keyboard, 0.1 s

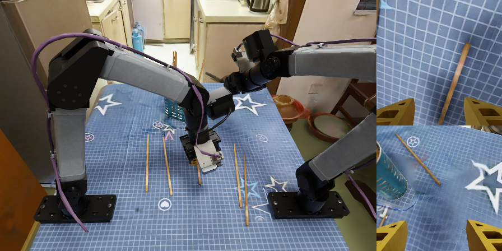R 164 396 659, -24 69 68, 94 0 33, 49. L 48 518 448, 17 99 -1, -94 16 -30, 41. Camera 582, 0 65 76, 100 0 0

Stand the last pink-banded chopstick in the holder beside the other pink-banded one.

L> f2 s1 e1 j1 x1
